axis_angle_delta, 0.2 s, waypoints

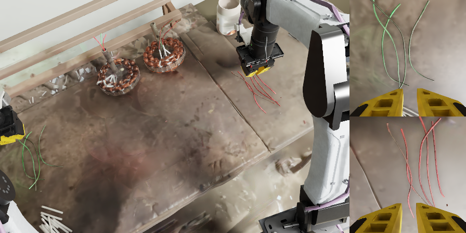R 396 -286 84, 1 1 -100, -2 -100 -1, 14. L 411 377 116, -1 0 -100, 11 -99 0, 13. Camera 1 3 714, 47 -5 -88, -30 -95 -10

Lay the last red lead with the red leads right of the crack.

right position: -1.7 -0.1 3.4; rotation: -0.32 0.90 -0.31 1.6; gripper: 1.4
left position: 0.0 0.0 0.0; gripper: 1.4
